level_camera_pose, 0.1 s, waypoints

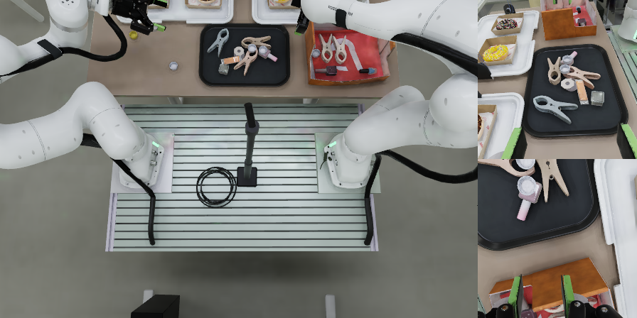R 196 933 661, -9 100 0, 26 3 96, 41. L -239 893 668, 90 44 -2, -2 0 -100, 88. Camera 1108, -1 98 22, 100 1 0
R549733415491600500526503596041 L440723417590544498498500400088

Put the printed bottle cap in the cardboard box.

R533734417494600500545503589042 L440723417590544498497500400088
